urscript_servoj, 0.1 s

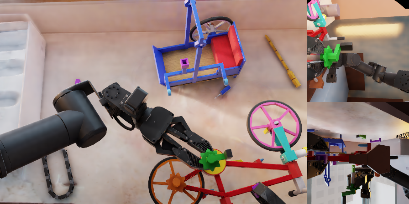R joints 54 -45 -1 -109 77 -19 -47, 218 -189 131, 71 70 1, 0 -1 100, 18. L joints -55 33 -93 -80 57 -27 -69, 269 -73 209, -56 -83 0, -83 56 0, 17. Camera 159 0 909, 32 6 -94, 2 -100 -6
servoj([0.9436, -0.7768, -0.0101, -1.9005, 1.3477, -0.3369, -0.8156]) # right
rq_move(212) # right
servoj([-0.9584, 0.5791, -1.6218, -1.3977, 0.9926, -0.4799, -1.1990]) # left
rq_move(216) # left

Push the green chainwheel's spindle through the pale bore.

rq_move(255) # right
servoj([-0.9518, 0.5682, -1.6219, -1.3765, 0.9927, -0.4881, -1.2057]) # left
rq_move(255) # left
